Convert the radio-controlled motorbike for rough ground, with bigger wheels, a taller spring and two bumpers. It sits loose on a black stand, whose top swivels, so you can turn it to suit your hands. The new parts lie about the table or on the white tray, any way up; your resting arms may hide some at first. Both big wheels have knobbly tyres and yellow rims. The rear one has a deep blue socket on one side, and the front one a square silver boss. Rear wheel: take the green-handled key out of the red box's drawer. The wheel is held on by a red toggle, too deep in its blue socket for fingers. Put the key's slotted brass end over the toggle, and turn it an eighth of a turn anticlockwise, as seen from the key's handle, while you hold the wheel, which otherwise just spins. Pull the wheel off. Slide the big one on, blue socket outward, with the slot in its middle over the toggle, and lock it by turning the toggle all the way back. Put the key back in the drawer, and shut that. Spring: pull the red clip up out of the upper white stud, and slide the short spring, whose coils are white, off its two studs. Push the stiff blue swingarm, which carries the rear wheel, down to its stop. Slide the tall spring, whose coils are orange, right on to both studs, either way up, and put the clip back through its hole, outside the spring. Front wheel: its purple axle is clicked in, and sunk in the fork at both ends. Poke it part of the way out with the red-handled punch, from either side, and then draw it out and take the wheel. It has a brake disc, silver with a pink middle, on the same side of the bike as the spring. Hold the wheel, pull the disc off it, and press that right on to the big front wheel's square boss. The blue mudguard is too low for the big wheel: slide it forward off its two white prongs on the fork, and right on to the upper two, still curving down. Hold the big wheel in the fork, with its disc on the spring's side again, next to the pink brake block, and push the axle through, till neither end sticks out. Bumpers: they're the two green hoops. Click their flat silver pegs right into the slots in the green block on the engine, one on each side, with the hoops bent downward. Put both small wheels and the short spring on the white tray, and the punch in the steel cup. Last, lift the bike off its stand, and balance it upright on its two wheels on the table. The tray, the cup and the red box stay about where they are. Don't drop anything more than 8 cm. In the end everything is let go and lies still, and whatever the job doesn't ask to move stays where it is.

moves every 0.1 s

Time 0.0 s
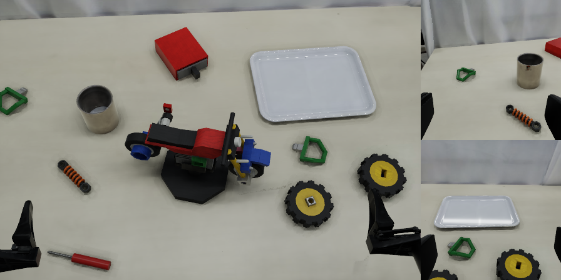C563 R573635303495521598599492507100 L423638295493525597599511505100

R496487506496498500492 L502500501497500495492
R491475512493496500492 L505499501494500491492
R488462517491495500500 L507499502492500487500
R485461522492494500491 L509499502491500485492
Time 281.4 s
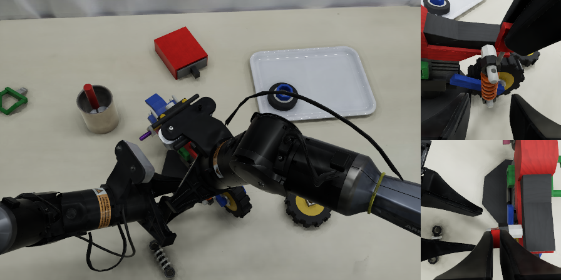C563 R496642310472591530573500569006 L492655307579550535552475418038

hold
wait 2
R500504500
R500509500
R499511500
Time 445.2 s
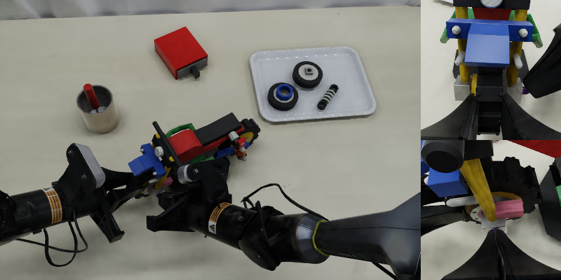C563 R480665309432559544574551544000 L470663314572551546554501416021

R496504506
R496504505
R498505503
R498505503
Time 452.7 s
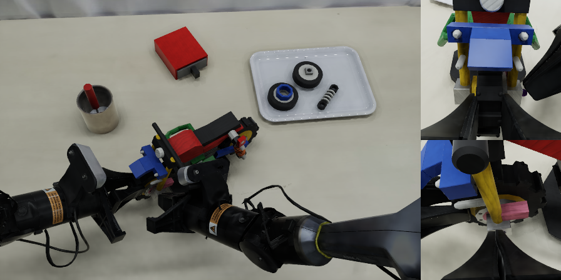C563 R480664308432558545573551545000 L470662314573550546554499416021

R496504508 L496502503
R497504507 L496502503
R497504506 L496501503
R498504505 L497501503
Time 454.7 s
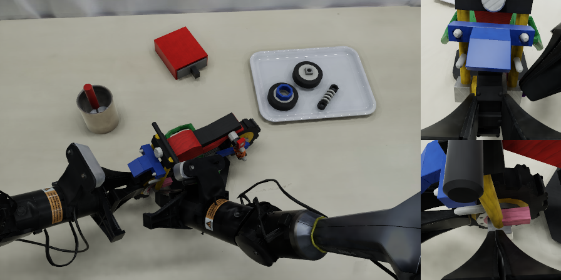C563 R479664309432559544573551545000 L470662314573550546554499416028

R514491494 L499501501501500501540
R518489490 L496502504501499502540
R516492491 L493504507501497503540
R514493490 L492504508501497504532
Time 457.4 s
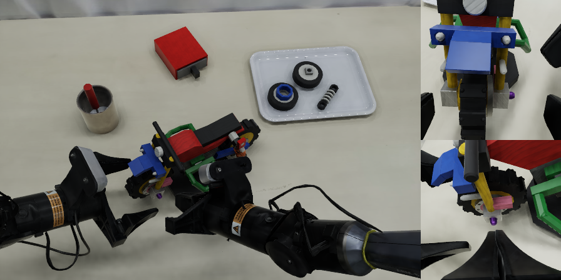C563 R488657305433559545574551544000 L472662312575549544551498414099

R501501497 L493503508501497503500
R501501498 L494503507501497503500
R501501498 L494503507501497503500
R501501498 L494503507501497502500
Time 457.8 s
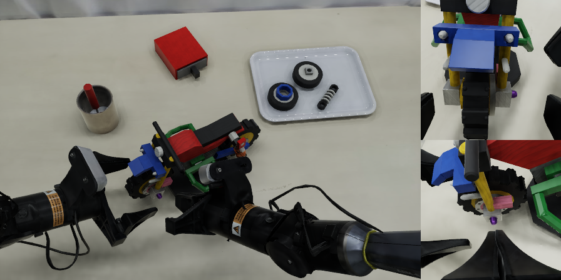C563 R488657305433559545574551544000 L471662312574550545552499415099

R501501498 L494502506501498502500
R501501497 L495502506501498502500
R501501498 L495502505
R501501498 L495502505
R501501498 L495502505
R501501498 L495502505
R501501498 L496502505
R501501498 L496502505
R501501498 L496503505
R501501498 L495502505
L495502505
L496502505
L496502505
L500507509499499502500
L503510513499500502500
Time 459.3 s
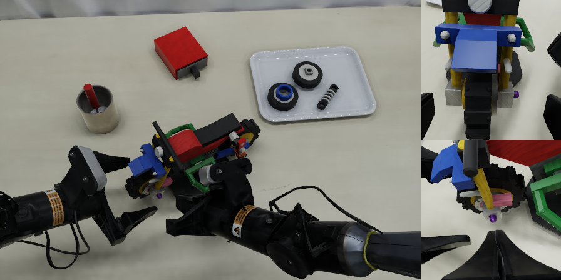C563 R488657305433560544574551544000 L472662313574550545552499414099

L503511514
L503510514
L503510512499499502500
L503509512
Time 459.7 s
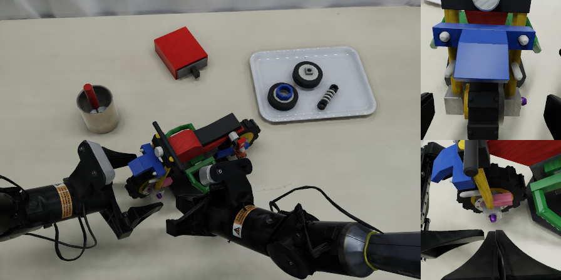C563 R488657305433560544574551544000 L474665316575550543550498414099

L502508510
L502508509
L502509509500499503500
L502510510500499503500
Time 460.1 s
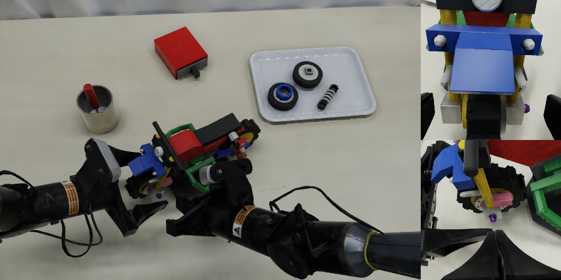C563 R488657305433560544574551544000 L476666317575550542550498413099

L500508509500498503460
L498507507500498503460
L497506506500498502460
L497506505500499502460
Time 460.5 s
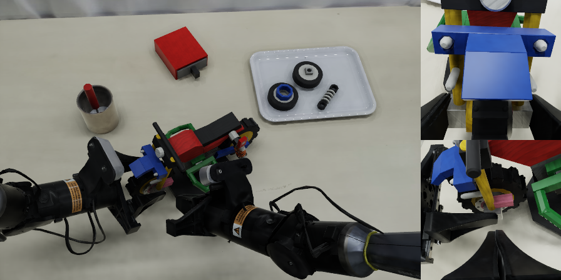C563 R488657305433560544574551544000 L476666318575550543551498414069

L497506505500499502460
L497506505500499502460
L497506504
L497506505
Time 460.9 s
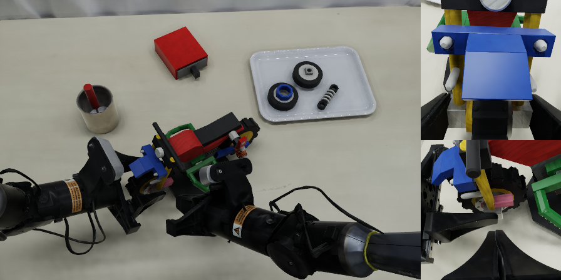C563 R488657305433560544574551544000 L476666318575550543550498414069

L497505504
L497505504
L497505504
L497505504
L497505504
L497505504
L497505504
L497505504
L497505504
L497505504
L498505504
L497505504500499502522
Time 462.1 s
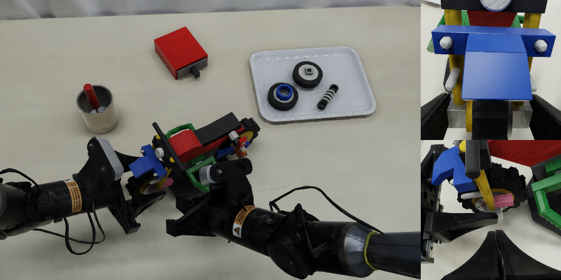C563 R488657305433560544574551544000 L476666318575550543550499414070

L497505504500499502522
L498504504500499502518
L498501502
hold
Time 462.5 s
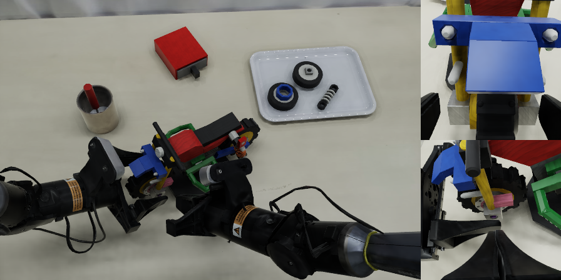C563 R488657305433560544574551544000 L476668319574551543550499414089

hold
hold
L491493497
L484489493
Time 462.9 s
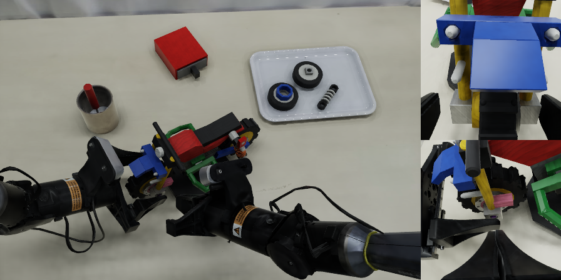C563 R488657305433560544574551544000 L474667319574551544551500414089

L481487490
L488491489
L485488485499501501500
L478483483
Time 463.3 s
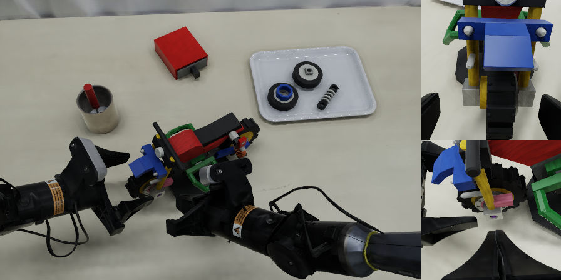C563 R488657305433560544574551544000 L469663316573551545552500414089

L482487485
L491494489
L498497493
L500497495
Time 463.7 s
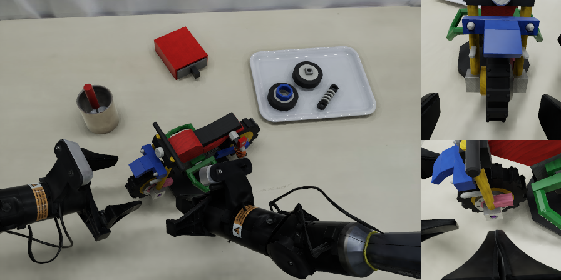C563 R488657305433560544574551544000 L465661314573552544551500414089

L500498496
L500498496
L501498496
L501498496
L501498496
L500498496
L500498496
L501498496
L501498496
R495507500 L501498496
R490514501 L501498496
R486519502 L501498496
R484518504 L500498496
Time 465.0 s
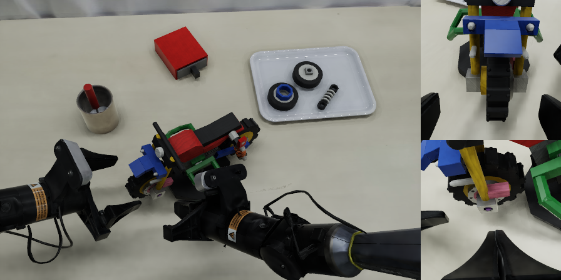C563 R487663304434562543575549544000 L465661314573552544551500414089

R484511505500501503500 L500498496
R484506506501501504500 L501498496
R485504506501501503500 L501498496
R486503506501500503500 L501498496
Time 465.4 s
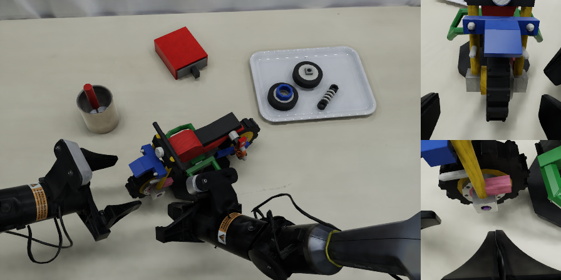C563 R484667304434562543575550543000 L465661314573552544551500414089

R488502505501500503500 L500498496
R489500507501500503500 L500498496
R489498509501500503500 L501498496
R489496511501500503500 L501498496
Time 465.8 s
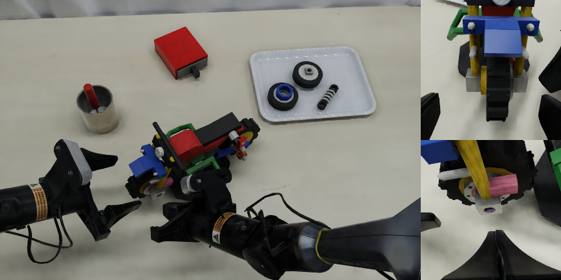C563 R481668305434561543575550544000 L465661314573552544551500414089

R491496510 L501498496
R494497508 L501498496
R496499506 L501498496
R497499505 L500498496
